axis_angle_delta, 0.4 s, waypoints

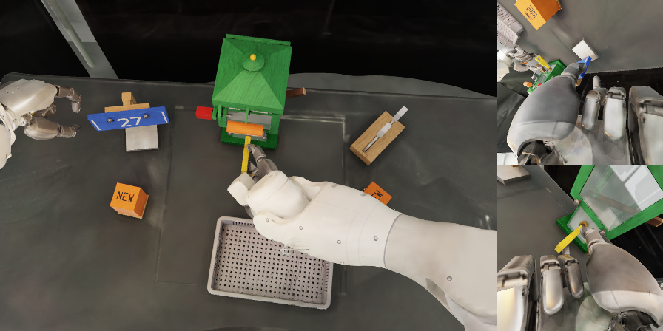R 537 15 60, 81 49 -31, 38 -4 92, 42, tips -51 -68 200, -49 -120 200, -25 -77 96, -5 -80 91, 13 -87 82. L 587 356 137, 5 -33 -94, 99 14 0, 29, tips -45 76 196, -44 113 195, -25 77 98, -4 79 93, 14 85 83. Camera 237 13 950, 30 0 -95, 1 -100 0

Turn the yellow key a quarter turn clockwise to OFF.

right position: 0.1 0.7 -0.1; rotation: 0.58 0.82 0.04 0.2; gripper: 4.5; thumb: 0.0 0.0 0.0; index: 0.0 0.0 0.0
left gripper: 3.2; thumb: 0.0 0.1 0.0; index: 0.0 0.0 0.0
